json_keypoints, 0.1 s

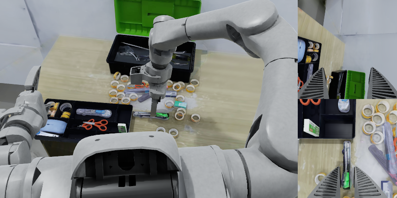R 518 -83 39, -1 7 -100, 99 -16 -2, 35. L 440 266 277, 93 3 -36, 36 2 93, 119. Camera -169 -13 903, 65 -5 -76, -8 -100 0
{"right": {"points": [518.2, -91.4, 158.3, 490.2, -78.9, 39.0, 544.8, -87.5, 38.1]}, "left": {"points": [328.3, 262.5, 319.9, 465.1, 267.6, 342.2, 415.7, 264.7, 212.4]}}

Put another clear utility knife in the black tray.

{"right": {"points": [517.2, -89.2, 146.1, 488.0, -76.5, 26.8, 544.9, -85.5, 25.9]}}
